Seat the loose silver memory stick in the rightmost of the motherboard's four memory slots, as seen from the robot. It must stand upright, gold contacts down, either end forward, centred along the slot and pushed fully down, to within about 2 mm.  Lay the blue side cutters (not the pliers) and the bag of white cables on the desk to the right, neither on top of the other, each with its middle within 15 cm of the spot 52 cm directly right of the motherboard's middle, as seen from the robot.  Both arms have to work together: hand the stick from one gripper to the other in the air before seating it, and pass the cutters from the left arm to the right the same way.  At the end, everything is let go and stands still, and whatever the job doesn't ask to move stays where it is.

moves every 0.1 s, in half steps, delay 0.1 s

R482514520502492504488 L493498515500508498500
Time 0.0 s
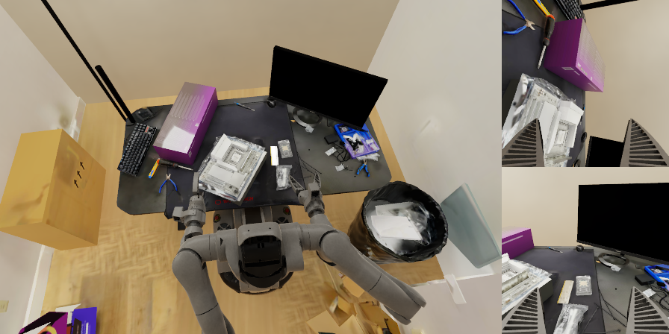C563 R549803395490536593599499511119e602753246 L425801385495535594497406535119e449768222

R464526539503484506488 L485498533498516498500
R448536560505474509494 L483492553500524500500e361570546
R437542571507466509500e519568574 L480488560500528500500e346562560
R437546577510456503500e526562591 L470494566496530502500
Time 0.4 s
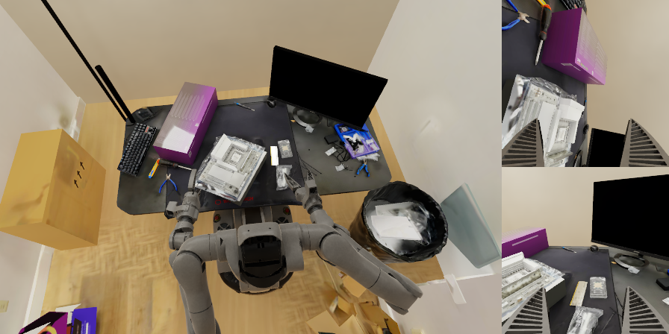C563 R540810403475534591597504525105e605760255 L421802391506537593499407537119e432777228

R441544579512448497500 L465494571496534502500
R453540570511444491500 L463496571495538506500
R464532563511444487500 L458502568493540509500e325456609
R471526552511446485500 L454506560489540511500e335424612
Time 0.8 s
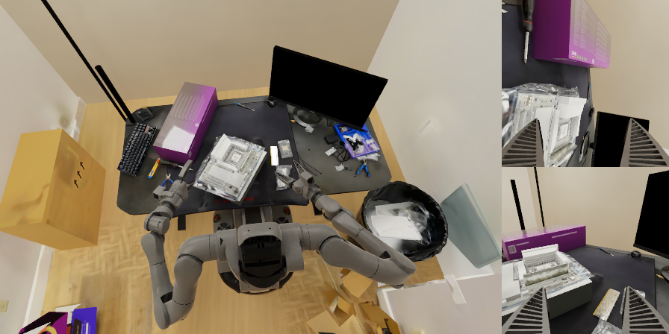C563 R528821415443531576580500560105e611769275 L414803403528541587508409541119e401780246

R480520548514448483500 L451512554487540515500
R486514547514448479500 L449514548488538517500
R494504548516448477500 L450516542488536517500
R498496548518450478500e470546608 L451516536486534519500e430380628
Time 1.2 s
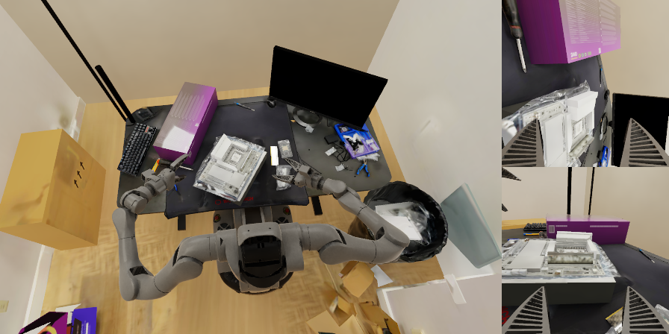C563 R522831419422536551550489586105e613772298 L405808412546552572526414545119e375765269

R500492548518452478500e456550608 L447512531488534521500e450376634
R496492542518452478500 L444514525488532525500
R498490540518452478500 L439502529490530525500
R499490534518452478500 L435492532493528528500
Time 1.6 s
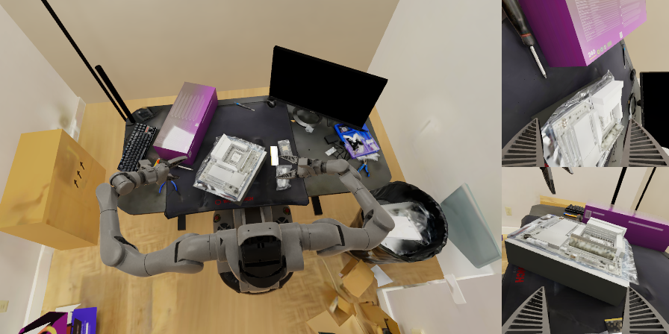C563 R522835422415548523512476596105e605780319 L397818414554566552547425547119e366746295

R497492530518452478500 L435494532493530530500e508456627
R500494526516452475500 L441502529491532529500e509412623
R500496522516452475500e457456617 L439502527491534531500e517372626
R500496520518452476500e476424610 L420508517488534539500e533346644
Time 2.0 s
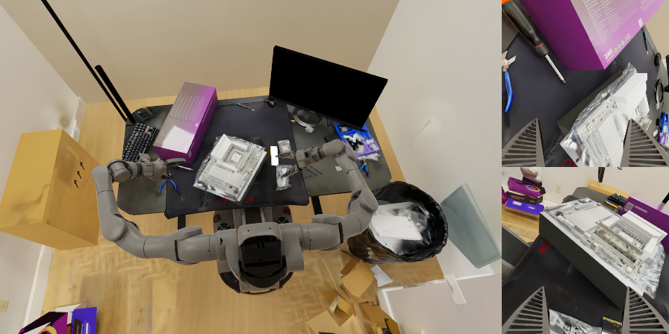C563 R523840422422562497473470591105e594780342 L392826416552577538563436543119e367738315

R513484531522454474500 L403514505484538545500e547350645
R517478536524454474500 L388522494481540553500e556368638
R509482529522452474500 L377522487481542558500e561386626
R508488523520452474500 L373522486482542561500e559408604
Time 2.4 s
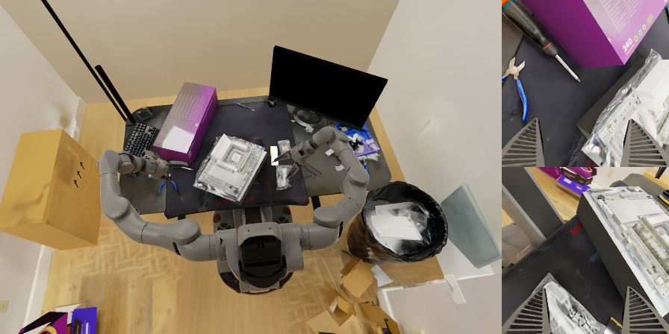C563 R526845421440577480438471573105e588767360 L388836415545586524577449538119e371728331

R504490520520452474500 L384520491485540559500e553436581
R505500512518452474500 L421524507492532547500e537468552
R508510503519452472500 L463544507495524534500
R510518499519452472500 L477558492494518526500
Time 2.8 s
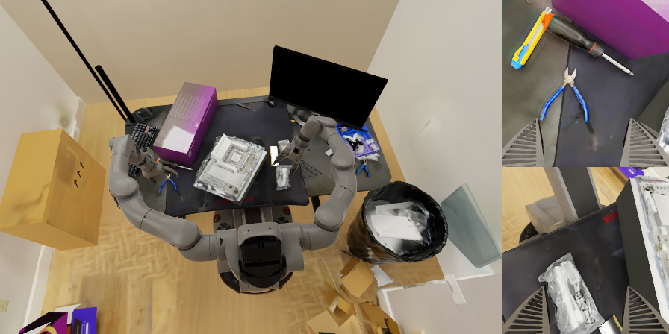C563 R530847422466590473412479544105e578758371 L369845410516599506596483521119e379720344

R509522493516452473500 L483564484492514521500
R509532489514458475500e489468515 L487564485495510516500
R507536491512464479500e495468514 L495558489495506512500
R499510506509482489500 L499534492497504506500
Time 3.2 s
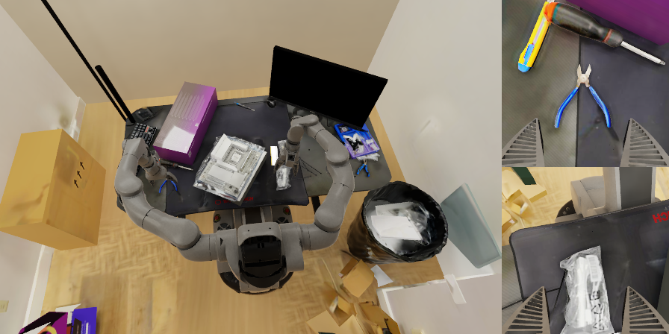C563 R534854420492597476401495513105e575753374 L365856408502600501599498513119e381723347

R491498505504494498500 L502514496
L500504498
L498504498
L496504498
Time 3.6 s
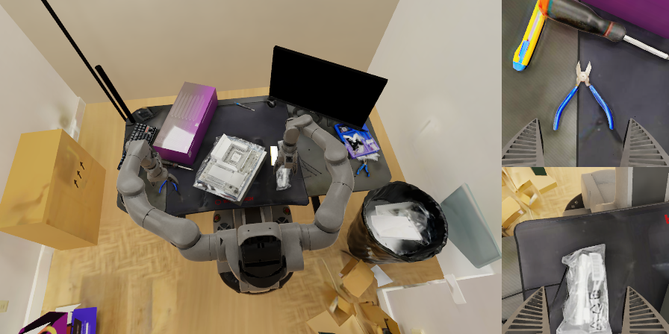C563 R533855420496598479400497507105e574751375 L365859408501600500599499512119e382725348

L496502498
L498502500
Le505494507
hold
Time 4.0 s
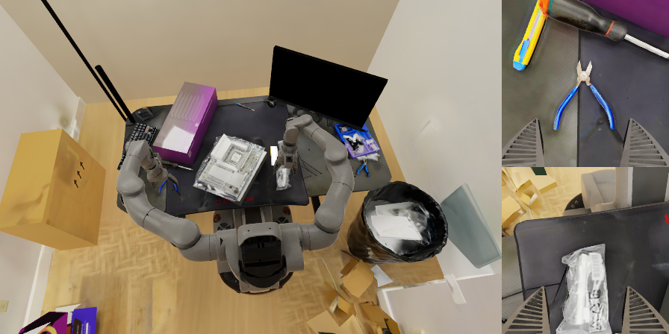C563 R533854420496598479400497507105e574751375 L365860406500600500599500511119e382725348

R504520498502496496500 L505504512
R506540499503490494500 L502522504500500500500
R499532494500494496500 L499524494
R495512491e496498502 L497514492
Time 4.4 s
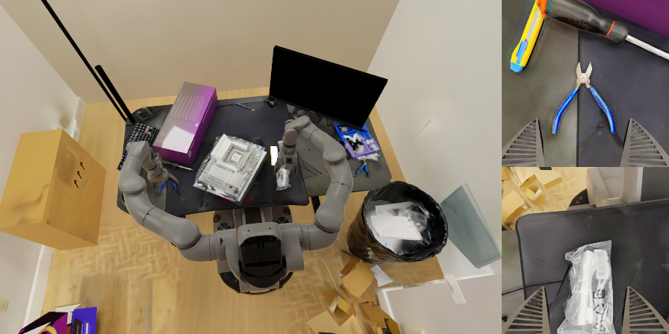C563 R534858421499598481400500504105e573752375 L365862408501600501599499512119e383725349

R498504496e502492502 L497506492
R494496503 L495504493
R492496501 L497504494
R494498499 L497504494
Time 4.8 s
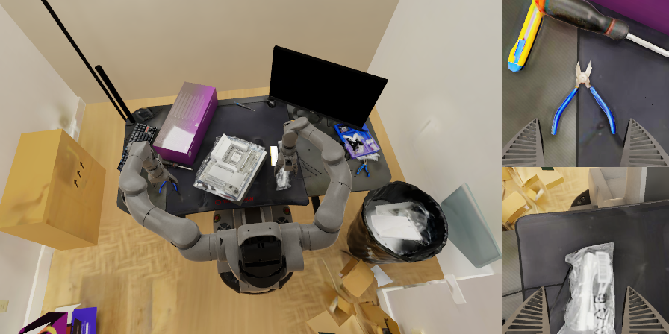C563 R534860420500598480400501503105e572752375 L365863408500600500599499511119e383726350

hold
hold
hold
hold
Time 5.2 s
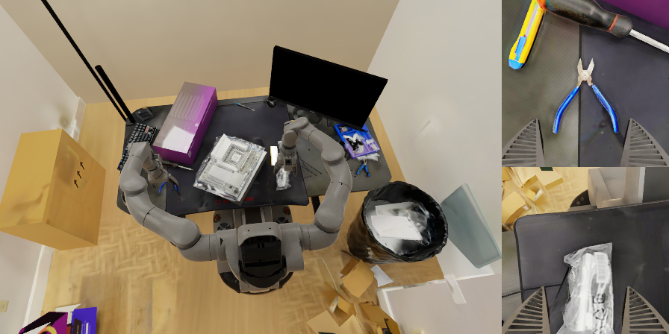C563 R534860420500598480400500503105e572752375 L365863407500600500599500511119e383726350

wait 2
R498514500 L502508502
R496526502500496500500 L504518502
R498534498 L504524498
R496532496 L503526494
R498524496 L500520496
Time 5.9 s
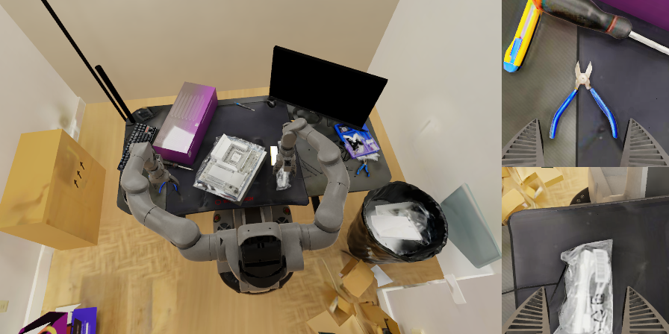C563 R533864421500598481400500502105e569754375 L366865408500600500599500511119e384727351

R500516496 L499516494
R500510496e500496502 L497512494
R500508496e500494502 L495510493
L494508495
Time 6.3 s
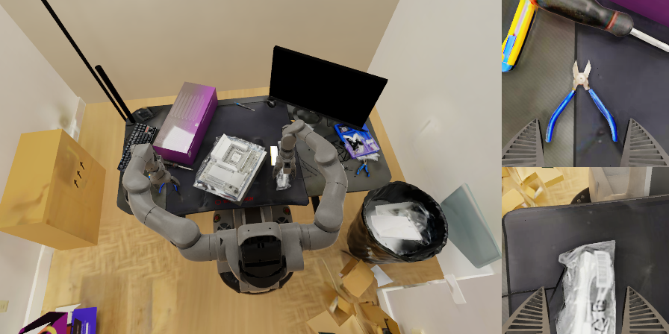C563 R533867420500598480400500501105e567756375 L366868408501600500599499512119e385729352

L496506496e505496507
L496504496
L501494508
L502498504
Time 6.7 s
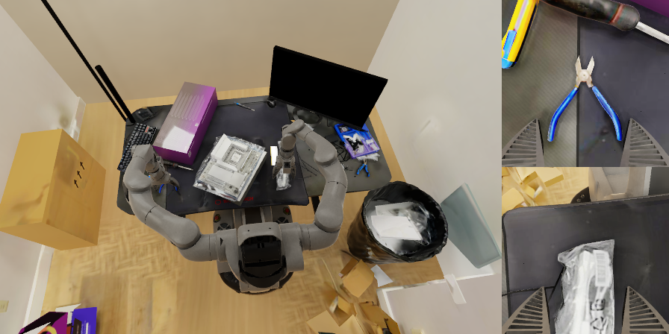C563 R533867420500598480400500501105e567755376 L365869407500600500599500511119e386729353

L499502494
L499502494
L498502496
hold
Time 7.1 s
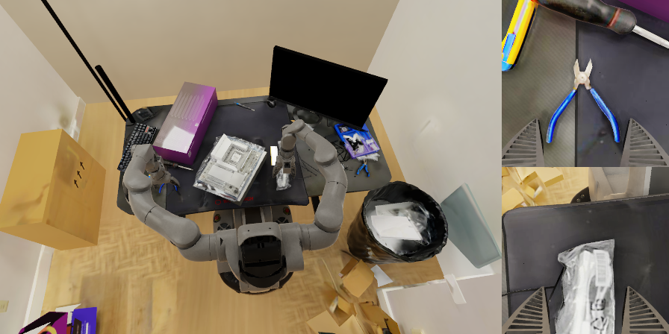C563 R533867420500598480400500501105e567755376 L365868408500600500599500511119e386729353

hold
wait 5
R500500500500500500493 L500500500500500500493
R500500500500500500493 L500500500500500500493
R500500500500500500486 L500500500500500500486
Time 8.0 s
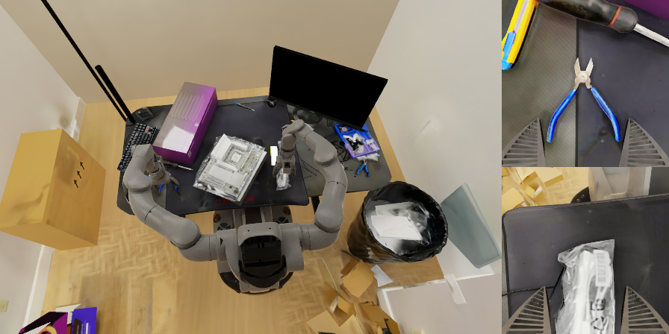C563 R533867420500598480400500502100e567755376 L365869407500600500599500511114e386729353

R500500500500500500486 L500500500500500500486
R500500500500500500486 L500500500500500500486
R500500500500500500486 L500500500500500500486
R500500500500500500486 L500500500500500500486
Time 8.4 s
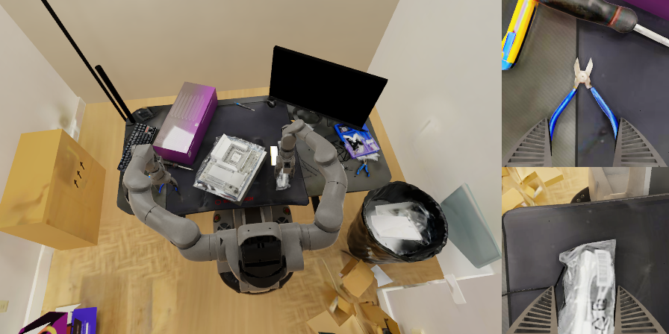C563 R533867420500598480400500502079e567755376 L365869407500600500599500511095e386729353

R500500500500500500486 L500500500500500500486
R500500500500500500493 L500500500500500500493
R500500500500500500493 L500500500500500500493
R500500500500500500493 L500500500500500500493
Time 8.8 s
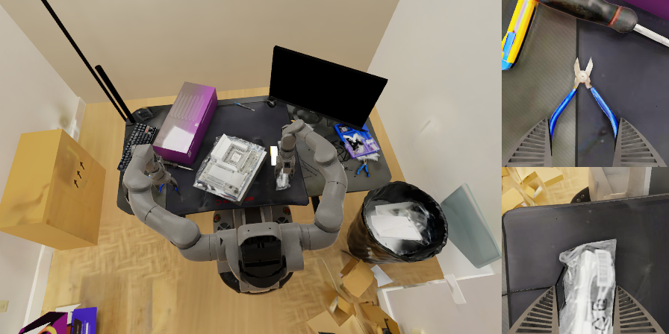C563 R533867420500598480400500502077e567755376 L365869407500600500599500511094e386729353

hold
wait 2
R510480499500508500490 L498472500
R522460498500514500490 L494446499
R550454499500528498490 L496414496502502500490
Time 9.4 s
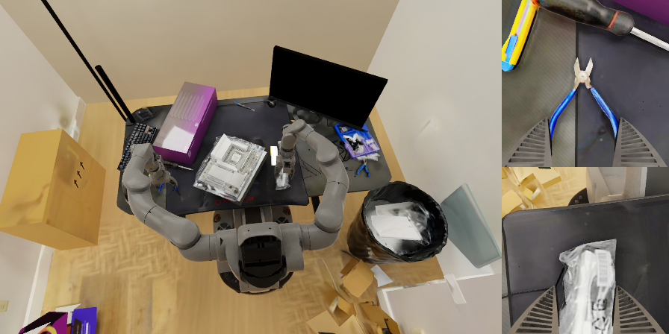C563 R533865420499598480400500505077e571753375 L365865408500600500599500511094e385726351

R566456498500540500490 L504394498504504498490
R581466497502546500490 L530380503511510491490
R583474495502548498490 L550376505517518488490
R583482493500548498490e576466455 L578388507524526482490
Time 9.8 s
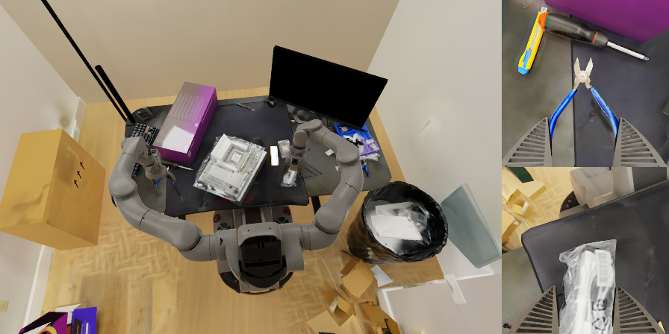C563 R545857419494598481405500532077e587747369 L370845408504600505600496505094e377716340

R581486495500548500490e566470454 L593404511528532480490
R576484503502550500490 L612426510532536477490
R577490497502550500490 L621438513536538475490
R581498491500548500490 L627452512536538475490
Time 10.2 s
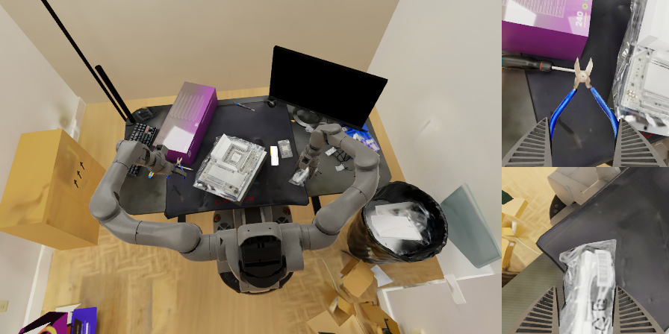C563 R561855418488598485422500562077e601742360 L391828410522595521596482479094e369711322

R579500491500550500490 L631460514536540475490
R579506493500550500490 L631470512537540473490
R577510493500548500490 L635446536547540472490
R575518493500546500490 L652434552555546469490
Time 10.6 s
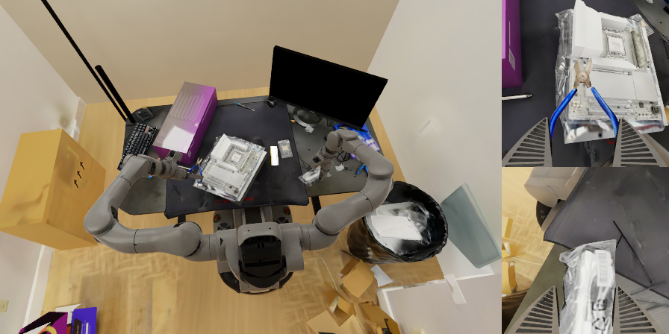C563 R576856417484598490448500585077e609742350 L415827408545585529584472452094e366713313

R571524490500546500490 L666436547555550467490
R557536489500536500490 L655468522545546470490
R543546490498526500490 L640500503536544475490
R523542490498514500490 L637510500534544475490e539524622
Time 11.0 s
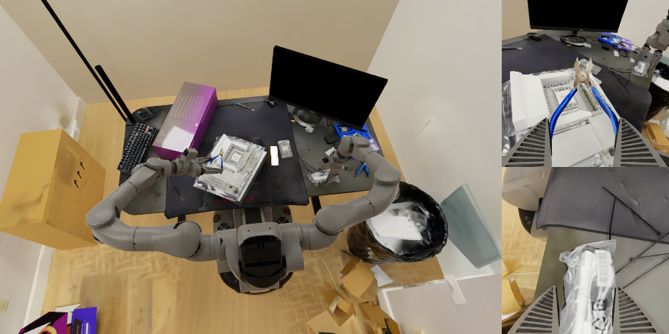C563 R589861416481598495473500596077e613743343 L446816417572559537557480421094e368714319

R509538491 L639516497532544475490e552548633
R501522494498500502539 L641520495532544475490
R499510494498498502539 L642528489530544475490
R496502496500498500526 L630532488528540476490
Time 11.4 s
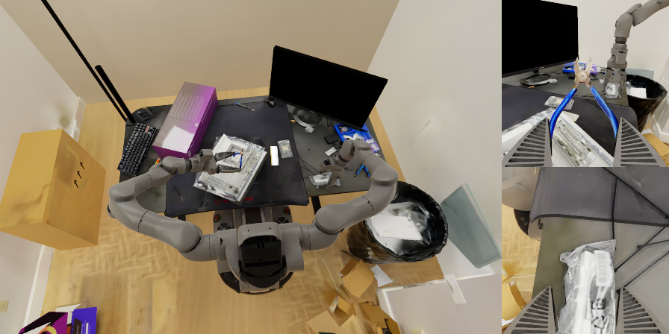C563 R591866416481598495478500597099e612745343 L473815420590536525528496404094e379724343

R496500496500500500505 L622530487526536478490
Re500488504 L599528489520530484490
Re499488506 L581526489515524487490e581596534
R495490514 L545520492509514493490e543560512
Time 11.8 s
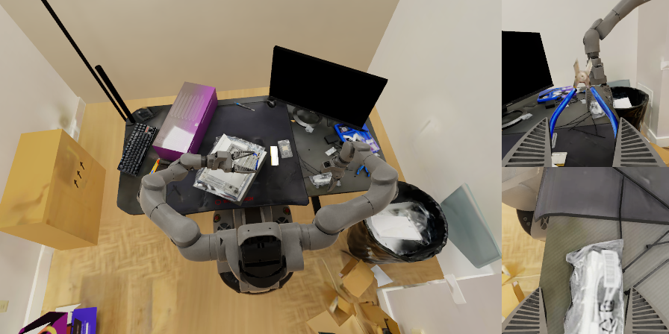C563 R591867414482598495478501597114e612744343 L494817420598520508506512401094e396742359

R496498504 L515524485
R501506492 L501514490
R501504494 L502502496
L502502496
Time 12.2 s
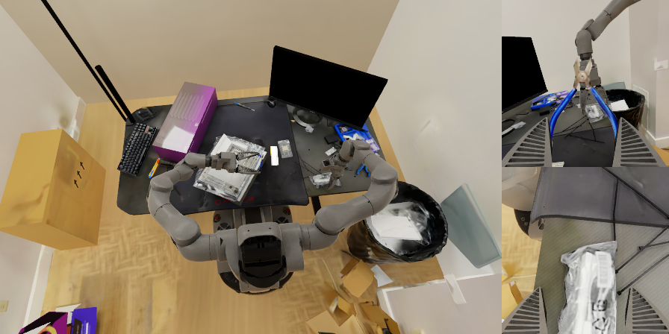C563 R591867415481598495477500597114e612744344 L498819419598518505502514401094e400749360

L502502496
hold
hold
hold
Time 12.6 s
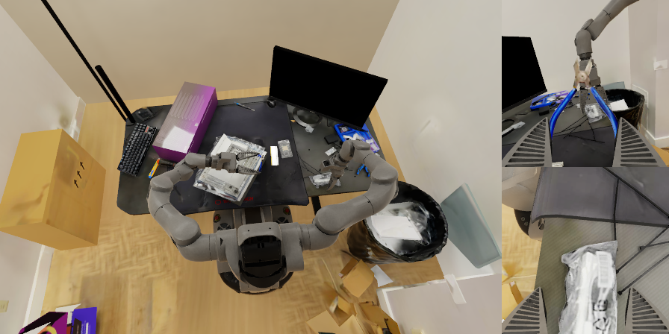C563 R591867415481598495478500597114e612743344 L498819419598518504502514401094e400749360

R496476500500500502500
R492452501
R480428502501500510500
R469416505500502518500
R445406507501504528500
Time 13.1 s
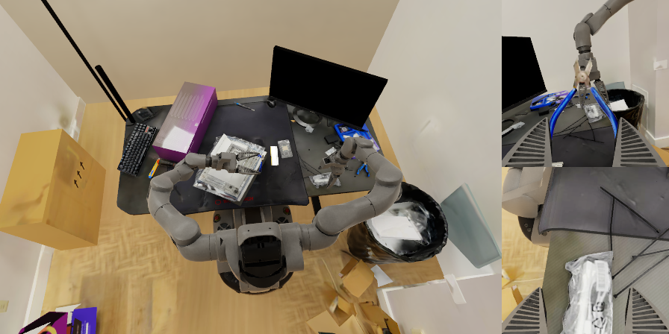C563 R587857415476597495477500597114e614741341 L498819419598518504502514401094e400749360

R429404508501504536500
R415408504500502542500
R413416504500504544500
R407426502500504546500
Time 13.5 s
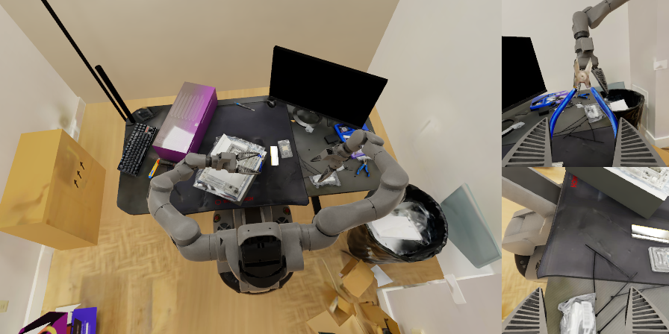C563 R570837416450586496481494598114e615740339 L498819419598518504502514401094e400749360

R404434499498504546500
R400442497498502546500
R394446496498502548500
R390452494498502548500
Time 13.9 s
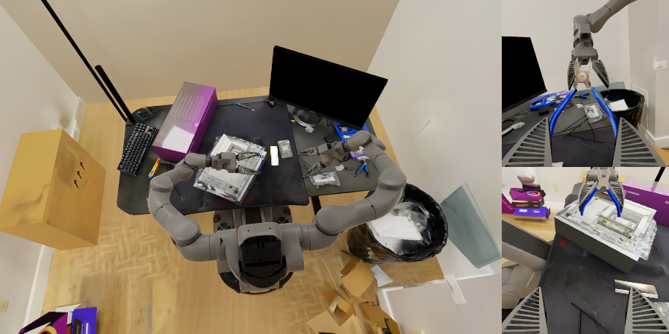C563 R548822417423564498487488598114e614743340 L498819419598518504502514401094e400749360

R388458494498502548500
R388464496498502544500
R388472494498502542500
R398478493499502534500
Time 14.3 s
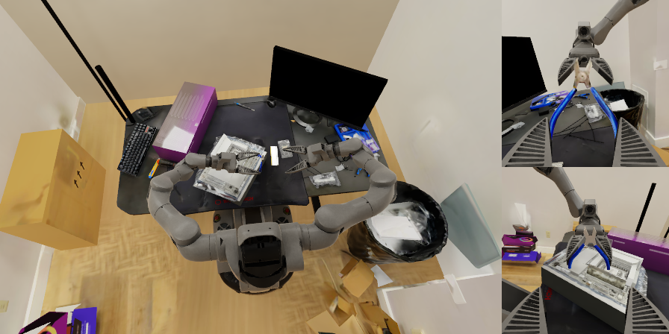C563 R526811418406534500495485599114e611749342 L498819419598518504502514401094e400749360

R409488490497500528500
R426492493498500518500
R440504493499498510500
R468504495
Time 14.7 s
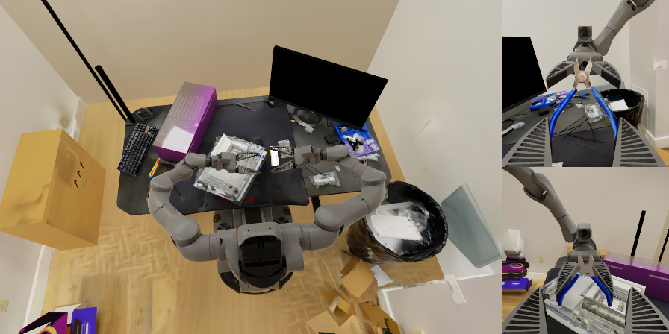C563 R509808418402517501498485599114e608755345 L498819419598518504502514401094e400749360

R488502497
hold
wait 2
R482502502500500500493
R464506503500500498493
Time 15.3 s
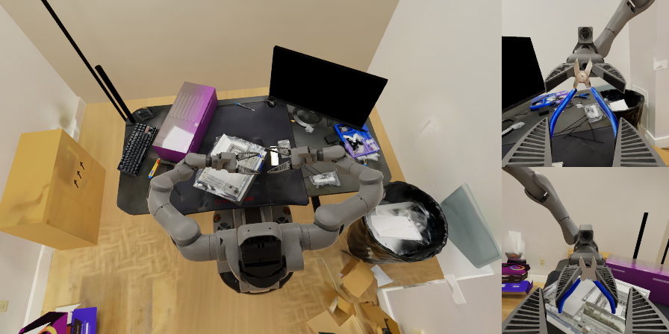C563 R506808417401516500498485599112e606756347 L498819419598518504502514401094e400749360

R454508498500498498486
R454506500502498498489
R472508497500498498486
R490506495498500500486
